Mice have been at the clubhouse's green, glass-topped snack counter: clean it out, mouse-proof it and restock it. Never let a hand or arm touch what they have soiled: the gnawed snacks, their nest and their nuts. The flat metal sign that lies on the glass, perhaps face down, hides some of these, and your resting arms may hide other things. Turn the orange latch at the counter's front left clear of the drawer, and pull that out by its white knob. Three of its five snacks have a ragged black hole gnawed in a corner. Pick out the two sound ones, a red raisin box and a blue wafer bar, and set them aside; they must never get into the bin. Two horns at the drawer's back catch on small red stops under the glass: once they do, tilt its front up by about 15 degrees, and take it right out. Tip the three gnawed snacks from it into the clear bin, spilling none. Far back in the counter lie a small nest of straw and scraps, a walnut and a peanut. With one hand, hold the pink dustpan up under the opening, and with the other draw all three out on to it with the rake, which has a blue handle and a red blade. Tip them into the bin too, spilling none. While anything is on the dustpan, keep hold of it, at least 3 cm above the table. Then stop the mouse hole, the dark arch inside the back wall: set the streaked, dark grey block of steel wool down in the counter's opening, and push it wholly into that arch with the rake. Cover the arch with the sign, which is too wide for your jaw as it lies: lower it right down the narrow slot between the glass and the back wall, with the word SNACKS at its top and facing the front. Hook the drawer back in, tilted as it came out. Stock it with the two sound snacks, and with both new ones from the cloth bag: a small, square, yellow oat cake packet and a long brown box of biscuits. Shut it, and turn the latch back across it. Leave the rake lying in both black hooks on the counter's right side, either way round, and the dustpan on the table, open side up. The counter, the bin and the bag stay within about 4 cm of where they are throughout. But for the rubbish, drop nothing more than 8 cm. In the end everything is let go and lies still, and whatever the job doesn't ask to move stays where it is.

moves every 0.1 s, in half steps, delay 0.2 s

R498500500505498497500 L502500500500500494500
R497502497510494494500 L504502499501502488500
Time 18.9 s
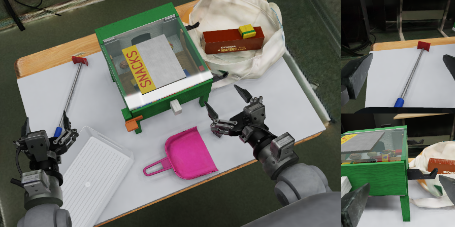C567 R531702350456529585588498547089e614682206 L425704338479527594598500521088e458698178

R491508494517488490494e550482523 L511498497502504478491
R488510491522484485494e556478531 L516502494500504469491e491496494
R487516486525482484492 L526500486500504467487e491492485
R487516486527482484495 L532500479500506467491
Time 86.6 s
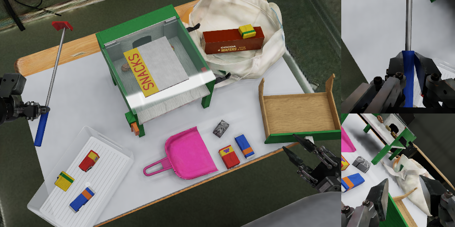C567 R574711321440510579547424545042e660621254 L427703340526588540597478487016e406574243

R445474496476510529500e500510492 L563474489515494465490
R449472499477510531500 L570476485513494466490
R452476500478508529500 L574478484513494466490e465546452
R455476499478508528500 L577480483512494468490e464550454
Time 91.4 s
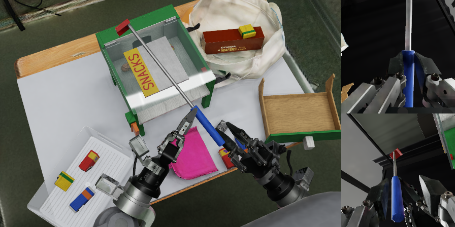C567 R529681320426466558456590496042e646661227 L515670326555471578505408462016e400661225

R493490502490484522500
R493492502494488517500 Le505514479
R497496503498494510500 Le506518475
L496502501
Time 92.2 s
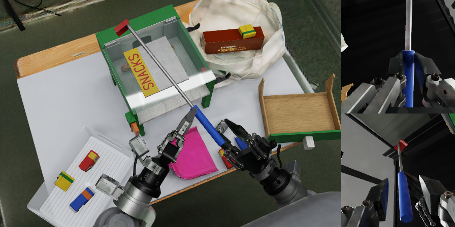C567 R528679320426457551443580484042e644665232 L515669326555471578505408462016e401665220

R492494498
R487490495
R473478491
R465470491498500501500
R467470493
R471474499
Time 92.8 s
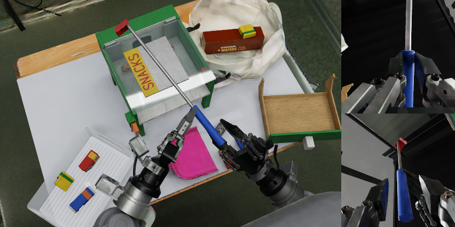C567 R523676319425458552443580483042e644666231 L515669326555471578505408462016e401665220

R483484502
R492490500
R496498501500500500460
R498498500500500500460
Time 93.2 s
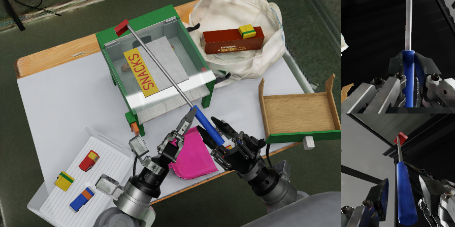C567 R520673319426457552442580483042e642667231 L515669326555471578505408462016e401665220

R500498500500500500469
R500500500500500500485
R498500500500500500485
R498500500500500500485
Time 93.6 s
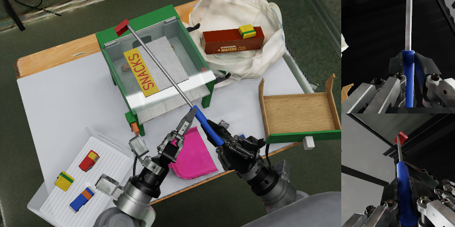C567 R519672319426457552442580483016e642668231 L515670326555471578505408462016e401665220

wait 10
L500500500500502500518
L500500500500502500518
L500500500500500500516
L498502501500498500507
hold
hold
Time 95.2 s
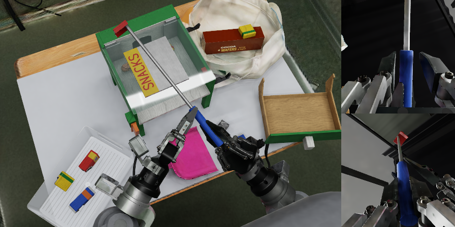C567 R519673319426458552442580483016e642668231 L515669326555470578505408462033e401665220

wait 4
L492504490
L485508478
L476516465500504506500
L474518456501508513500e480472443
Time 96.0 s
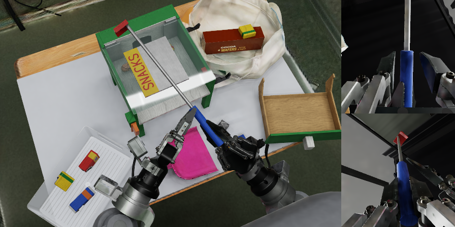C567 R519673319426457552442580483016e642668231 L514670325555470578505408461033e400664218

R502502499 L474518464503510521500e477462446
R503502497501500496490 L479514476503512528500
R510514484505504487490 L479510484506514533505
R516522471509506480490 L477510486508516533505
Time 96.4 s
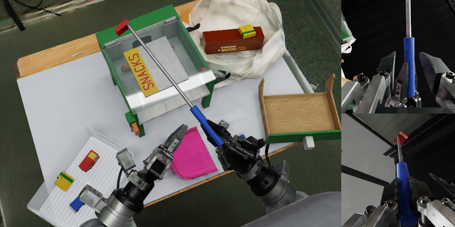C567 R520673319426458552442580483016e643666230 L509675317565478573516410459033e396657209

R527530459511508472490 L474516487508516533505
R535532453512510468490 L471520491506514534500
R541532446512510468490 L471526493506514533500
R543532445510510470490 L473524493509514531500
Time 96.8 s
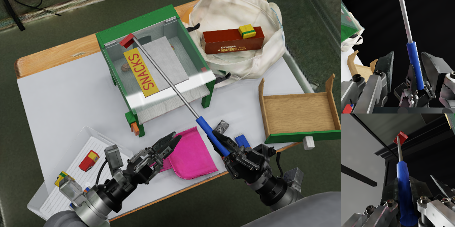C567 R524677312422467553458591495016e647658227 L505678313577492564532418452038e391647206

R528522464505506481490 L480516499505508520500
R530518462505504481490e511448472 L481516501503508519505
R541518455509508473490e511432466 L481526495506512526500
R534520463505508479490 L479518501505508520500
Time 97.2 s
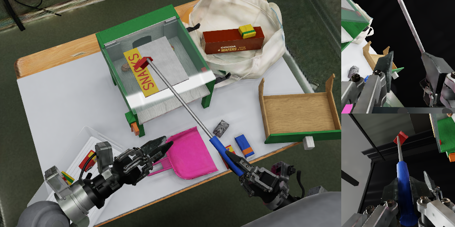C567 R531682303420476555474596504016e651646222 L502683311583504556540427445039e390641204

R535516461505506479490 L482522499505508522500
R546516456509508471490 L482532497507514529500
R534514465505506479490 L483520502503508519500
R530512471505506479490 L484520504503508519500e500500500
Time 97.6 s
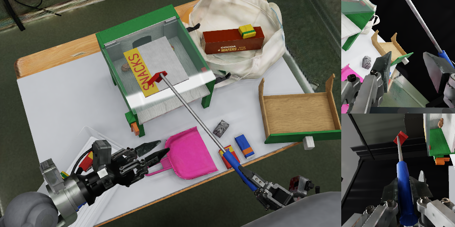C567 R539685295421487559492599512016e653634217 L499689310585517549548438438042e389638204

R537512468511508472490 L488532499507514529500e501500504
R541516467511510466490 L485534502509516531505
R538514475511512466490e486436459 L489536501509516531505
R529510483510512468490e478446455 L491536504508516533506
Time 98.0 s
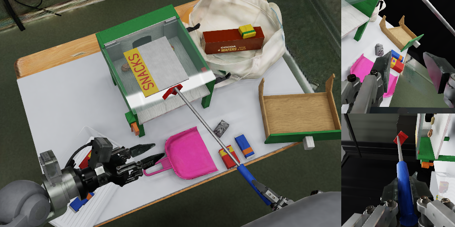C567 R546688289422498563512597519016e652622212 L497695310585531542553450431043e389637206

R527510490513512466490 L493538502506516533500
R522508495513512466490 L495536505509516531500
R519508499512512468490e456470431 L497538503509516531500
R514506502512512468490e442478413 L500538502506516533500
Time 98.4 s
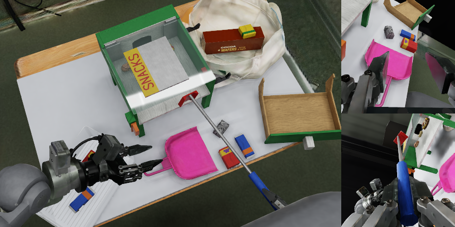C567 R550690287428508568535590526016e649614205 L495703310581547535554465423048e388636211

R518508511515516467490 L503538503506516533500
R512504511513514474490 L508534500509516529500
R506504508509510482490e437500432 L509528498508516525500
R501502504505506487490e433502431 L507520498503512519500
